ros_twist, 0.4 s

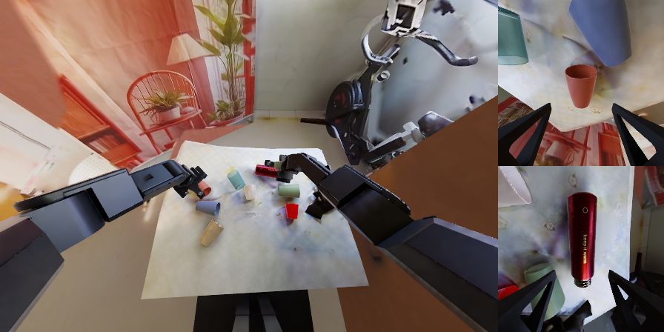R 595 -139 108, 32 13 -94, 94 -18 30, 83. L 516 278 117, 19 -4 -98, -69 71 -16, 94. Base. Camera 217 24 808, 50 0 -87, 0 -100 0

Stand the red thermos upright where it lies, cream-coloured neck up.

right_twist: {linear: {x: 0.042, y: 0.023, z: -0.059}, angular: {x: 0.05, y: -0.02, z: 0.05}}
right_gripper: {position: 0.083}
left_twist: {linear: {x: -0.004, y: -0.033, z: -0.071}, angular: {x: -0.06, y: 0.02, z: -0.03}}
left_gripper: {position: 0.094}
cmd_vel: {linear: {x: 0.000, y: 0.000}, angular: {z: 0.000}}
